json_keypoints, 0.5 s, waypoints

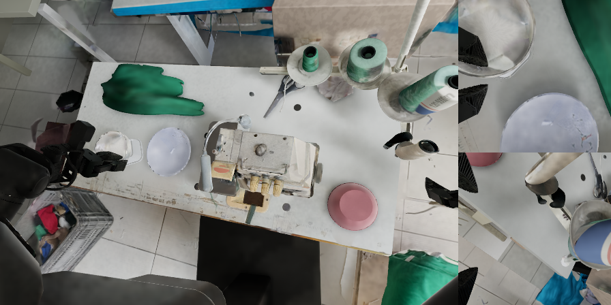R 269 -535 115, 49 30 -81, 50 -87 -2, 95. L 291 387 87, 22 -13 -97, -50 -87 0, 26. Camera 154 -211 858, 20 26 -94, 5 -96 -26
{"right": {"points": [209.6, -571.0, 213.1, 240.6, -484.9, 116.6, 297.3, -584.4, 114.0]}, "left": {"points": [264.3, 402.2, 203.5, 279.5, 367.1, 87.5, 302.4, 406.6, 87.5]}}

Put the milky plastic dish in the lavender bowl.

{"left": {"points": [266.5, 402.4, 203.1, 288.8, 378.2, 87.2, 298.9, 395.5, 87.3]}}
